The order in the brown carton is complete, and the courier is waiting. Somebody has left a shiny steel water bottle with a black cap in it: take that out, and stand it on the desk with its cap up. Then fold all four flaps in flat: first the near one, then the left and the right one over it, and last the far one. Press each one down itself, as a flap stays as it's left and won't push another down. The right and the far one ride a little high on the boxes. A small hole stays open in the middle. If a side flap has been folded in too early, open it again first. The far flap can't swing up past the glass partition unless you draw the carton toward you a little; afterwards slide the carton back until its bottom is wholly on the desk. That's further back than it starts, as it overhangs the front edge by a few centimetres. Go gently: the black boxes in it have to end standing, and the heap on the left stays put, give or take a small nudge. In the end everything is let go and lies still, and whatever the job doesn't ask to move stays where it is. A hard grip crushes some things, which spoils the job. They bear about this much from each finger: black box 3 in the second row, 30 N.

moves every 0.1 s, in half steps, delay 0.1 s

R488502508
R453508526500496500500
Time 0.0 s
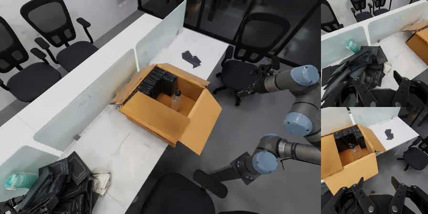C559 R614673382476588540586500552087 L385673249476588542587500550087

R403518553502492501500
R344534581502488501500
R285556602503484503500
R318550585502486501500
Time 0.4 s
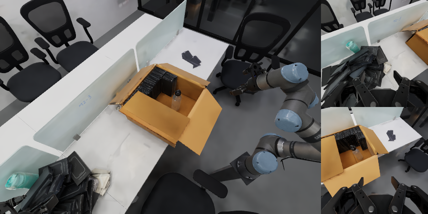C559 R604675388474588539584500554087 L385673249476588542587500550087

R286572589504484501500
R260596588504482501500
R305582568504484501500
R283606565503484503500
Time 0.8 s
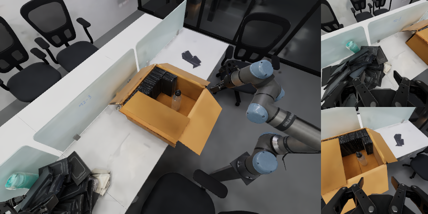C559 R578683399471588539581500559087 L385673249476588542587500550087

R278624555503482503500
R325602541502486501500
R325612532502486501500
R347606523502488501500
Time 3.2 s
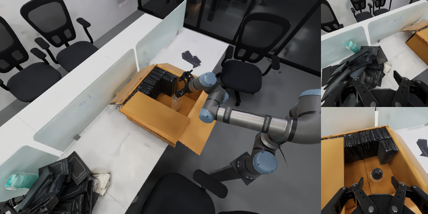C559 R533713410465586536573500569087 L385673249476588542587500550087

R488542516
R488542516
R490536515
R491532513
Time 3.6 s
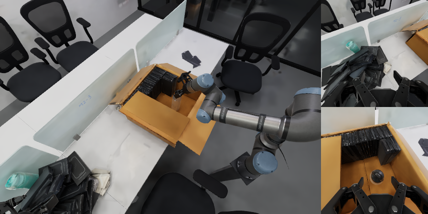C559 R531718412465586536573500569087 L385673249476588542587500550087

R494528510
R494526510
R496518507500500500460
R499514507500500500460
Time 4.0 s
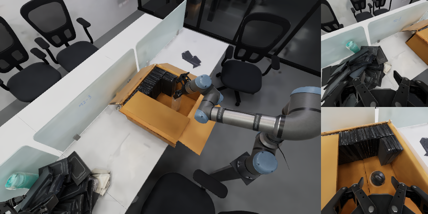C559 R530722414466587536573500569087 L385673249476588542587500550087

R502508504500500500460
R503506503
R503504503500502500460
R504504501498502499460
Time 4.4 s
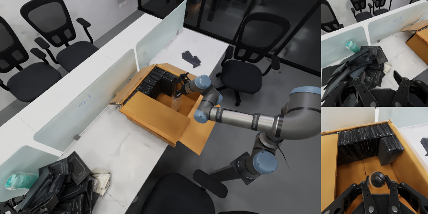C559 R529723414465586536573500569051 L385673249476588542587500550087

R503504500498502499460
R503504500498502499460
R503504500498500499460
R501504498
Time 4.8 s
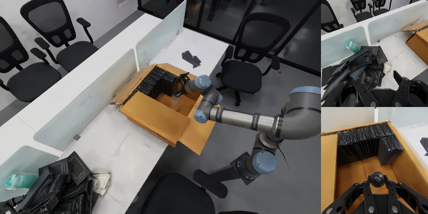C559 R529723414465586537573500568046 L385673249476588542587500550087

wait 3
R501494498
R501484498
R501474498
R500464500
R499454502
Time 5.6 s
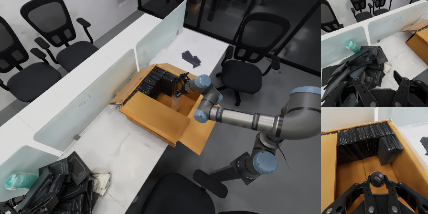C559 R530723414466587536573500568046 L385673249476588542587500550087

R499448502
R499448502
R499448502
R497458500
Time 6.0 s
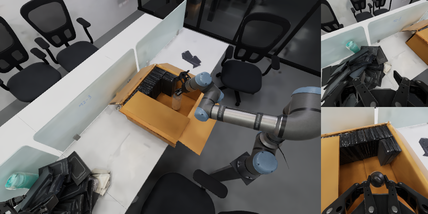C559 R530718414466587536573500568046 L385673249476588542587500550087

R497468500
R497476500
R497482500
R497486500
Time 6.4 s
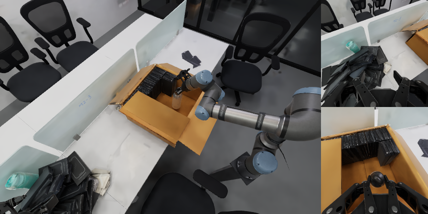C559 R530715414466587536573500568046 L385673249476588542587500550087

R497488500
R500492500
hold
hold
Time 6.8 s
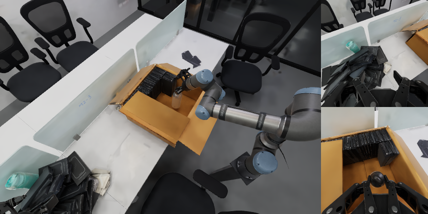C559 R530713414466587536573500568046 L385673249476588542587500550087

hold
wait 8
R500492506
R509462524
R521418545
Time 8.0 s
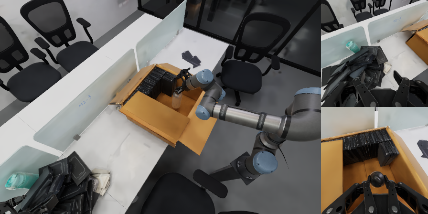C559 R530713414466587536573500569046 L385673249476588542587500550087

R541364571500502500490
R568312589500504500490
R596266597
R584308577
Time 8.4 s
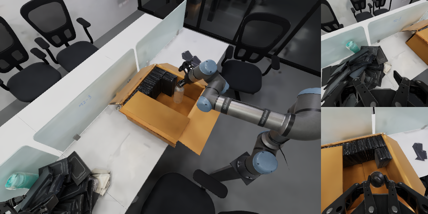C559 R534700422466587536573500568046 L385673249476588542587500550087

R605290571500504500490
R623280560
R603324543
R618314535
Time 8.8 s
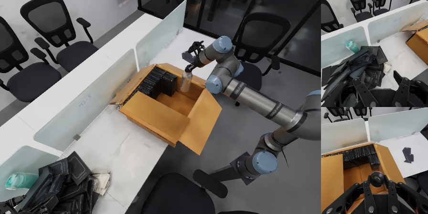C559 R544678430467587536574500567046 L385673249476588542587500550087

R623320523500504500490
R623330515
R604360506
R574402501
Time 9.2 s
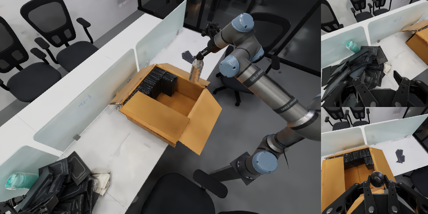C559 R559654435468587537575500566046 L385673249476588542587500550087

R547440498
R525466498
R514482499
R508488499
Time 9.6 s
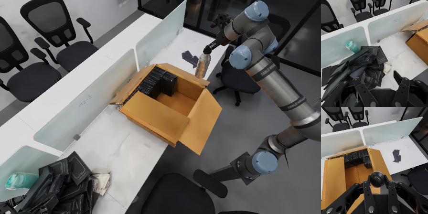C559 R566645435468587537575500566046 L385673249476588542587500550087

R504492498
R501496498
hold
hold
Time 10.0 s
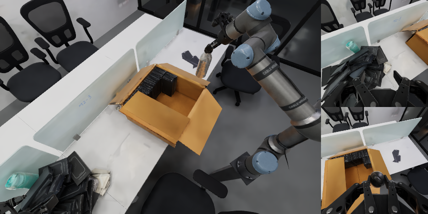C559 R567644435468587537575500566046 L385673249476588542587500550087

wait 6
R499516523
R498558584500506500490
R505624670500510500490
R528704762500518500490
R530680729500516500490
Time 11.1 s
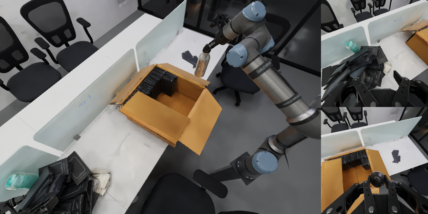C559 R566648440468587537576500565046 L385673249476588542587500550087

R529638672500512500490
R560682702500514500490
R549640653500510500490
R590710707500514500490
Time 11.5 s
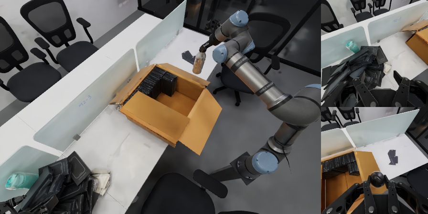C559 R569669466470587539580500560046 L385673249476588542587500550087

R575670660500512500490
R610718687502514501490
R590668637502512501490
R607686642502512501490
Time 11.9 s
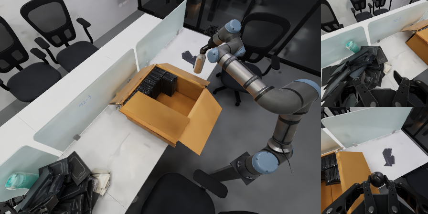C559 R578691488473587541583500555046 L385673249476588542587500550087

R598660616502510501490
R575620584500508500490
R552578553
R530542529
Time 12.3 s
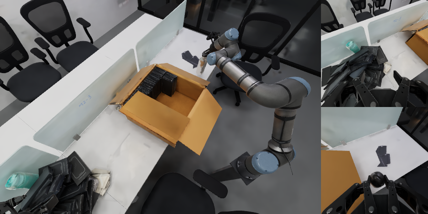C559 R590713505474587543586500551046 L385673249476588542587500550087

R517520515
R509510508
R506504505
R505502504
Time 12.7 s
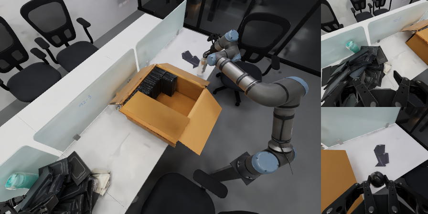C559 R593717507475587543586500550046 L385673249476588542587500550087

hold
hold
hold
hold
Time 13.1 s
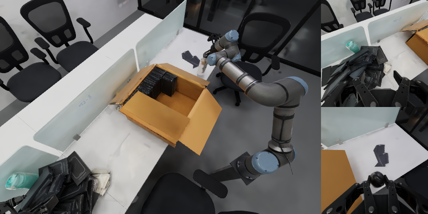C559 R593717508475587543587500550046 L385673249476588542587500550087

hold
R498510499
R498520499
R498532499
R498542499
R498542499
R498538499
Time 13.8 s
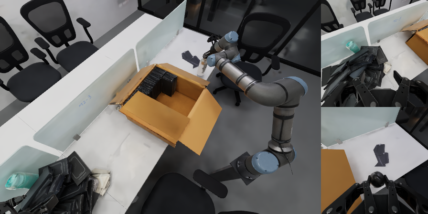C559 R593720508475587543586500550046 L385673249476588542587500550087

R498532499
R498528499
R498524499
R498522499
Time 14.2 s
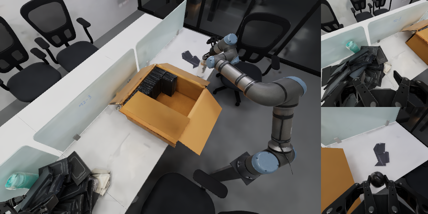C559 R593723508475587543586500550046 L385673249476588542587500550087

R498516499500500500540
R498512499500500500540
R498508499500500500540
R498506499500500500540
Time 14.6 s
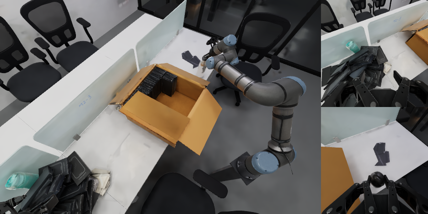C559 R593725508475587543586500550046 L385673249476588542587500550087

R500506497500500500533
R500506497498500499517
R500506497
hold
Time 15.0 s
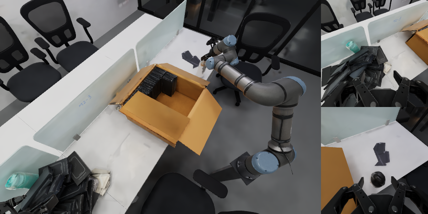C559 R593725508475587543586500550086 L385673249476588542587500550087

hold
hold
hold
hold
